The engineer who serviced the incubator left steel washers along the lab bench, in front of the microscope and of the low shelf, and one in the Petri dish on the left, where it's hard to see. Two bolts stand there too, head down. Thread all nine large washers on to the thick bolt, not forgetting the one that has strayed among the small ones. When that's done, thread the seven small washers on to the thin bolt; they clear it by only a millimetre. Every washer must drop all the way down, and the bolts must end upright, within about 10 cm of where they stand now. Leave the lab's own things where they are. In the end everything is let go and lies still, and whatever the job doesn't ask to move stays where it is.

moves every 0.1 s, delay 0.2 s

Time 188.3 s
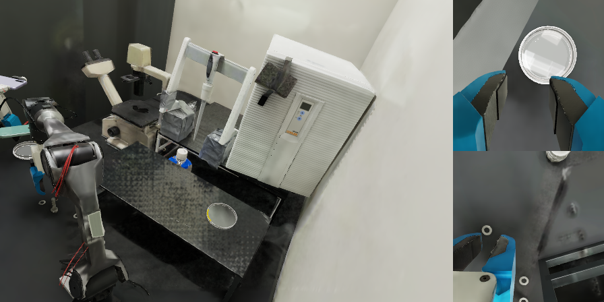C533 R398683408490599509576502565026 L341672451499595531600501499044

R494514491497501497500
R494513491497501498500
R496509493498501498500
R498506495
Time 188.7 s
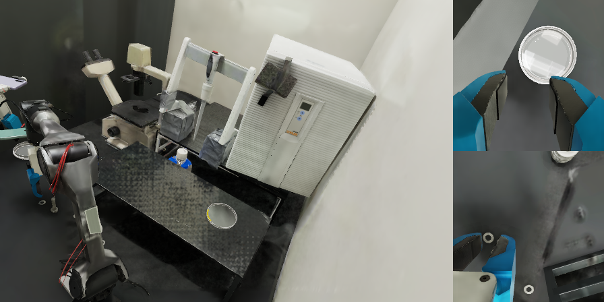C533 R396687406492599506577503564026 L341672451499595531600501499044

R497505495499500498500
R498506495
R498507494498500498500
R499506495
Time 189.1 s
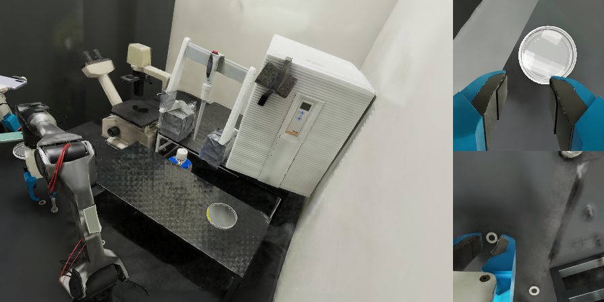C533 R395689404493600504577503563026 L341672451499595531600501499044

R500504497
R500501497
R500500498
hold
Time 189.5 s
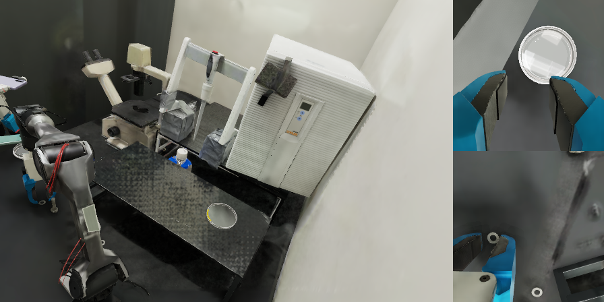C533 R395691403494600503578503563026 L341672451499595531600501499044

hold
hold
hold
hold
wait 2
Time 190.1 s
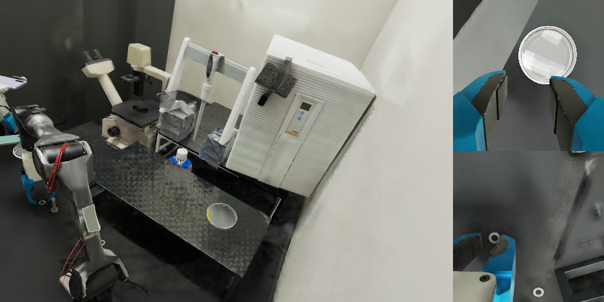C533 R394691403494600503578503563026 L341672451499595531600501499044

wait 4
R500502500499500499500
R500504500499500498500
R500505500
R500506499
R500505500499500499500
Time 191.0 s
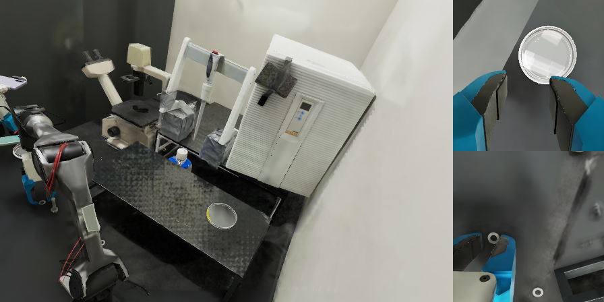C533 R395692403496600502578502563026 L341672451499595531600501499044

R500506500498500498500
R501507500
R500505500
R501504500
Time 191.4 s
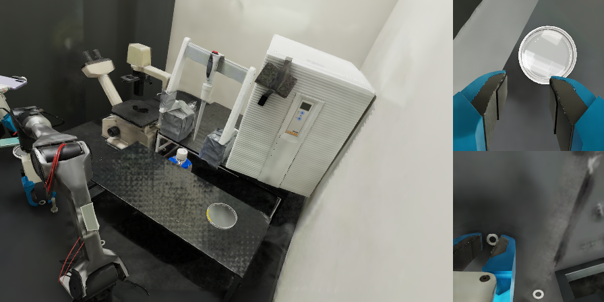C533 R395694403497600501578502563026 L341672451499595531600501499044

R501505500
R501505499
R501505499
R501505499499500500494
R501505499499500500494
R502506499499500499491
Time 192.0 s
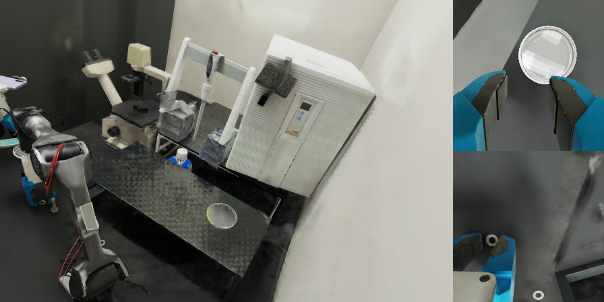C533 R395694403497600501578502563024 L341672451499595531600501499044

R501505498499500500494
R500505498
R500504498
R500504498
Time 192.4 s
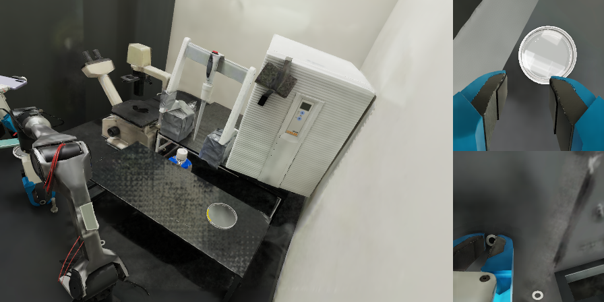C533 R395694403498600501578501563017 L341672451499595531600501499044

R500504499
R500504498500500500493
R500504498500500500493
R500504499500500499494
R501504499499500499504
R501504499
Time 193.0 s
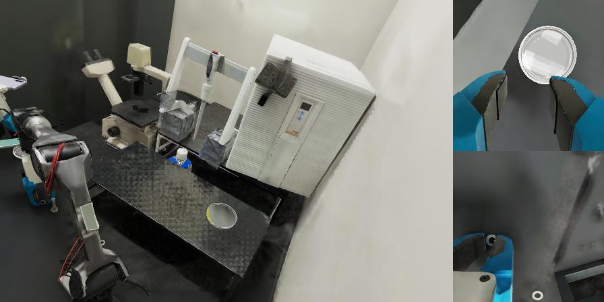C533 R395694403497600501578501563017 L341672451499595531600501499044

R500504499499500499490
R500504499
R500501499
R500498499
R500495499500500500490
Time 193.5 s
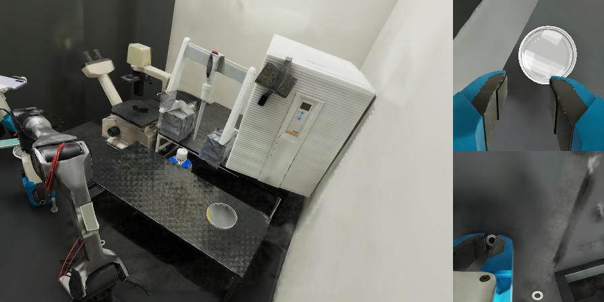C533 R395694403497600501578501563016 L341672451499595531600501499044

R500492498501500501490
R501483498503500503490
R501474498504500504490
R501461497508499507490
R498449498512499510490
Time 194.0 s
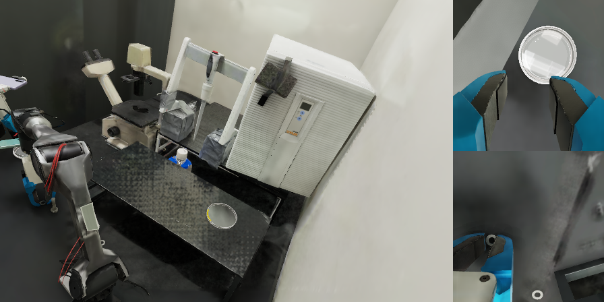C533 R396694402497600501578501563016 L341672451499595531600501499044

R500441496516498514490
R502439495518498516490
R511445490519499516490
R518452486520499516490
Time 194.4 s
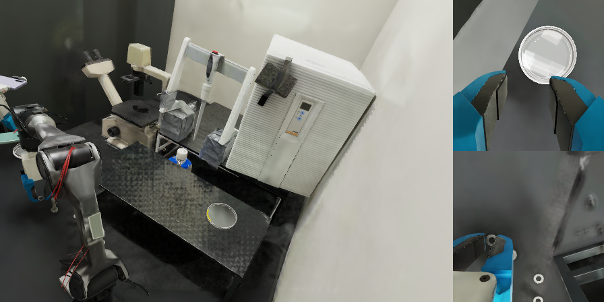C533 R398681398486598512576503565016 L341672451499595531600501499044

R521471488518499514490
R519485494515499512490
R514492499512499510490
R510492502511499508490
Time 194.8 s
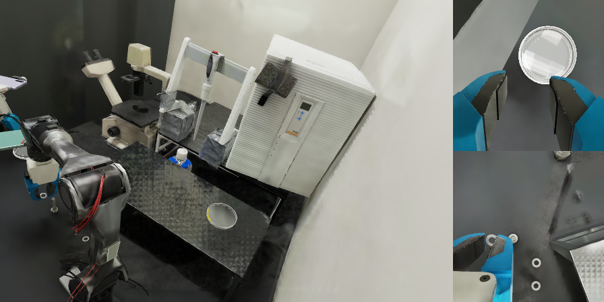C533 R404674392474593526575503566016 L341672451499595531600501499044

R507491506509499507490
R504490508508499506490
R502490509508499505490
R500490507507500505490
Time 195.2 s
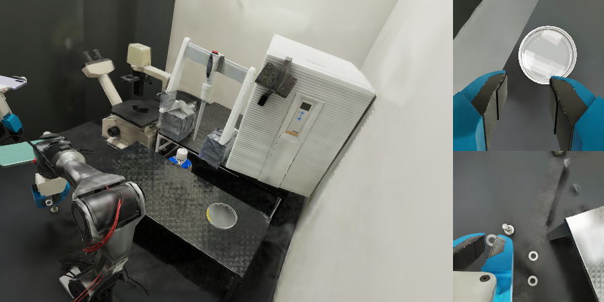C533 R410677390469589532575502566016 L341672451499595531600501499044

R499489506506500505490
R500489507505500505490
R501489508505500504490
R499488508505500504490
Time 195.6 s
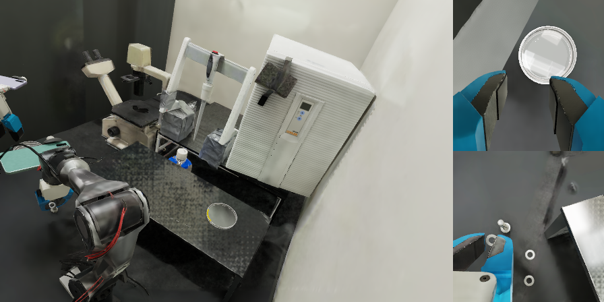C533 R411679390467588534575502567016 L341672451499595531600501499044

R496486507504500504490
R495485507504500504490
R495484507504500504490
R495484507504500503490
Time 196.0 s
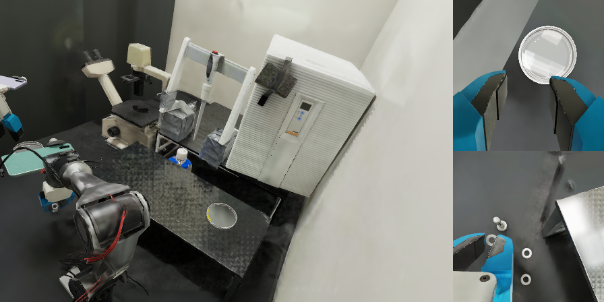C533 R412680390467588535575502567016 L341672451499595531600501499044

R495484507504500503490
R495486506503500503490
R495489505502500502490
R496492504
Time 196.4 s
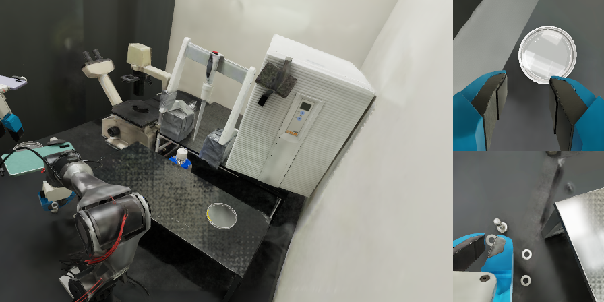C533 R412678391466587536575502567016 L341672451499595531600501499044

R498495503
hold
hold
R501501499
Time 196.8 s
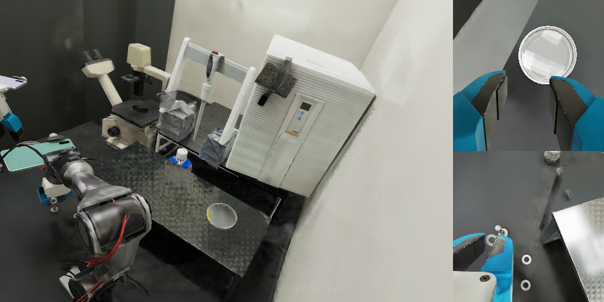C533 R411676392464586537575502567016 L341672451499595531600501499044

R502502499
R502502499
R501502499
R501502499
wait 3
R498502503
R496503507
R494503509
R493502511
R493501509
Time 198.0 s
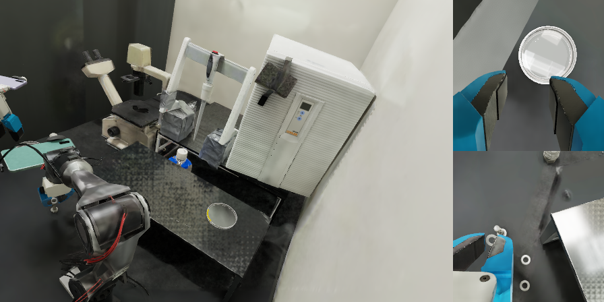C533 R411677393465586537575502567016 L341672451499595531600501499044

R493501509
R493501508
R493501508
R493501508
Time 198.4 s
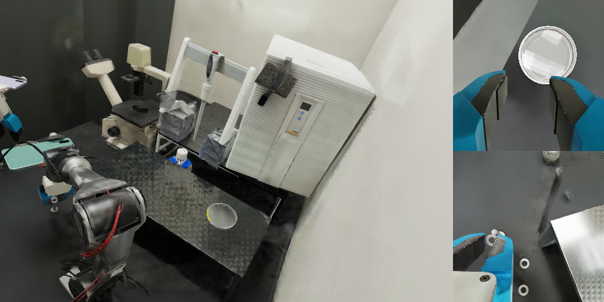C533 R410678395465587536575502567016 L341672451499595531600501499044

R494501507
R494501507
R495500506
R495500505
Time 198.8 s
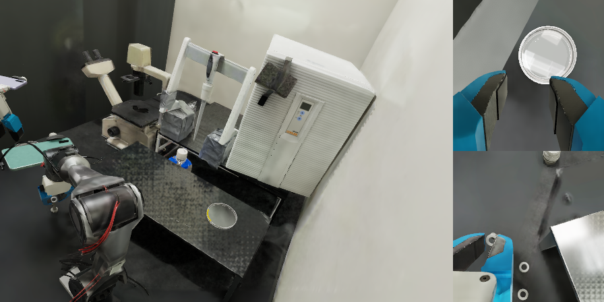C533 R409679396465587536574502567016 L341672451499595531600501499044

R495499505
R495499505
R496499504
R496498504
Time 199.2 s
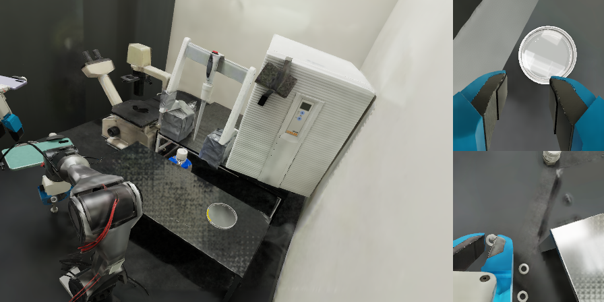C533 R409679396465587536574502567016 L341672451499595531600501499044

R496498504
R496499504
R497499503
R498499502
hold
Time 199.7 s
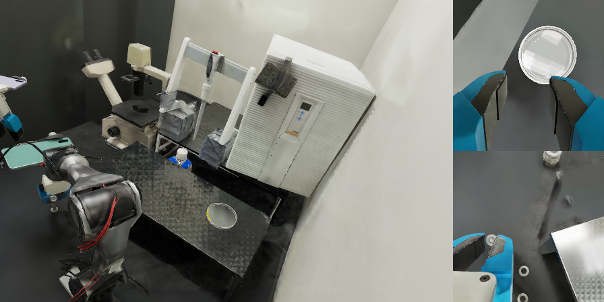C533 R408679397465586537574502567016 L341672451499595531600501499044

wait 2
R500501500
hold
R501502499498500498490
R501503499497500497490
R502503498495500495490
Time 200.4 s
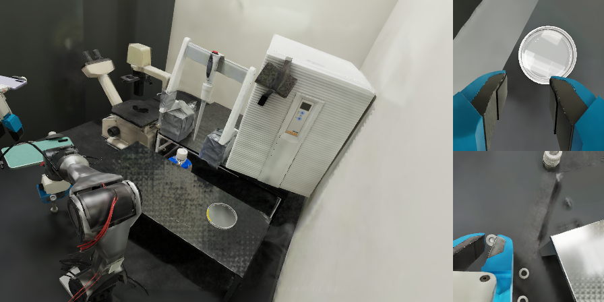C533 R407679398464586537574502567016 L341672451499595531600501499044

R503504496494500494490
R504504495493500494490
R505504495492500493490
R504504494492499493490
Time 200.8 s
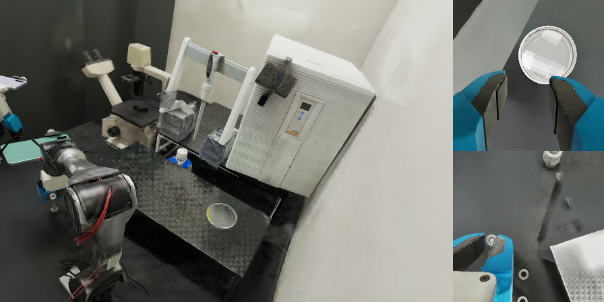C533 R407679399468589533575502566016 L341672451499595531600501499044

R505504494491500493490
R505505494491500492490
R505505494491500492490
R506505494491500492490
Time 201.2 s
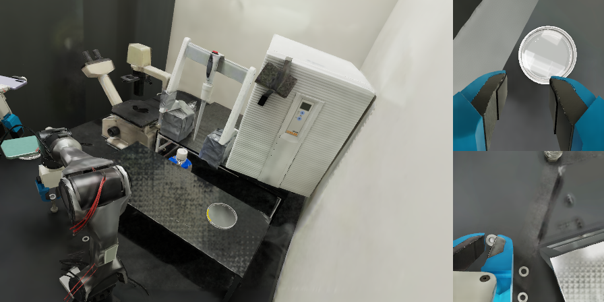C533 R406679399474593526575502566016 L341672451499595531600501499044

R506505493490500491490
R506506493490500491490
R506507492489500491490
R507507491492500493490
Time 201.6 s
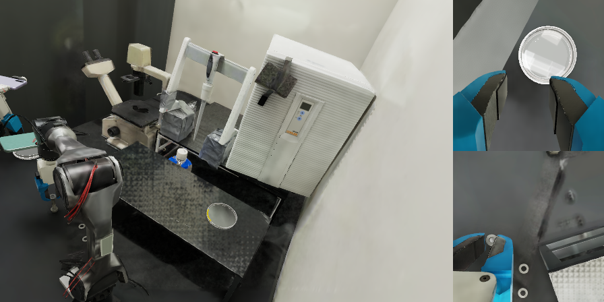C533 R406680399480596520575502566016 L341672451499595531600501499044

R508506490494500495490
R509506490496500496490
R509506490496500496490
R508506490496500497490
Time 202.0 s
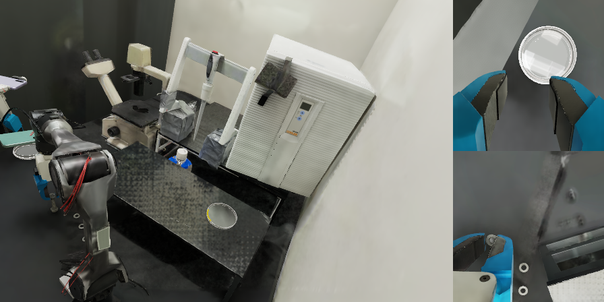C533 R406680400484597515575502566016 L341672451499595531600501499044

R508506490496500497490
R507506491497500497490
R506505493498500498490
R504505495
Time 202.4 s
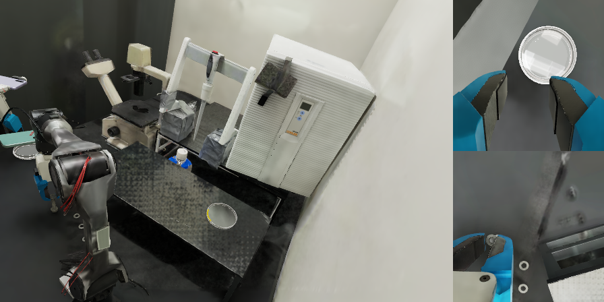C533 R407680399485598514575502566016 L341672451499595531600501499044

hold
R498498501
R498497502
R498498502
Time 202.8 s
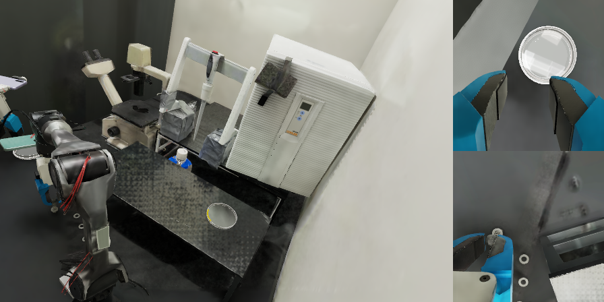C533 R408682397488599511575502566016 L341672451499595531600501499044

R498498503
R498497503
R498497502
R498497502
R499498501
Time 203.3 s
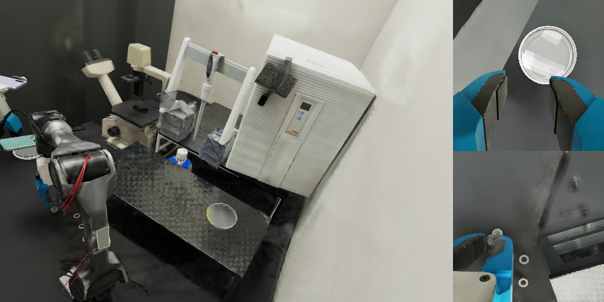C533 R408682397487598512575502566016 L341672451499595531600501499044

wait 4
R500501500498500498490
R500502500497500497490
R500505500495500496490
R501507499494500495490
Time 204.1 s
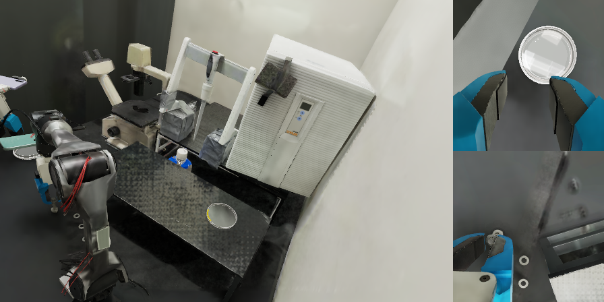C533 R408681397487598512575502566016 L341672451499595531600501499044

R502509498494500495490
R502510498495500495490
R502509498496500497490
R502507498497500498490
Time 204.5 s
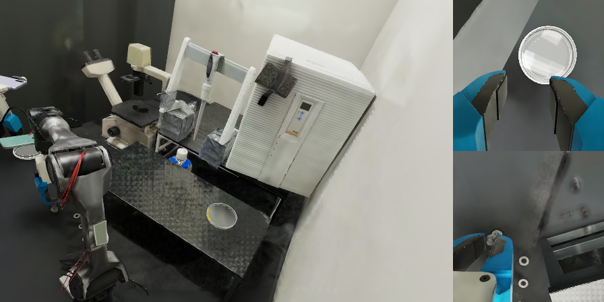C533 R408683398491599507575502566016 L341672451499595531600501499044

R501504498
R501503498
R501502499499499499514
R501502499499499499505
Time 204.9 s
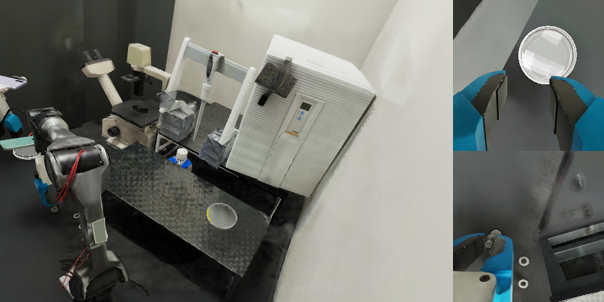C533 R408685397493600506575502566016 L341672451499595531600501499044

R501502499499499499508
R501502499
R501500499
R501497499
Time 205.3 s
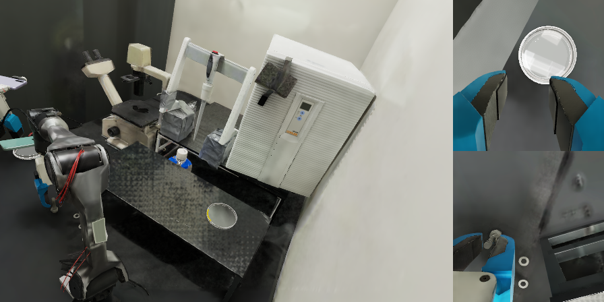C533 R408685397493600506575502566025 L341672451499595531600501499044

R500497499
R500498499
hold
hold
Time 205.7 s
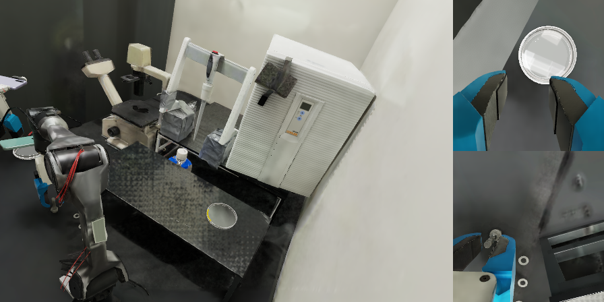C533 R408685397493600505575502566026 L341672451499595531600501499044

hold
R500499499500499500500
R501497499500497500500
R501496499500495499500
R501494498501492499500
R501493498501490500500
R502493498502489500500
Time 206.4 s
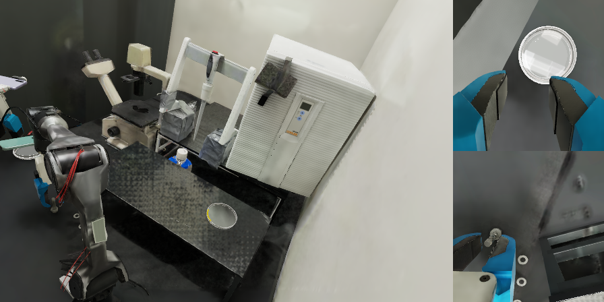C533 R408684397494600505572501570026 L341672451499595531600501499044

R502491498502487500500
R502491498503487500500
R503492497503486500500
R503492497503486500500
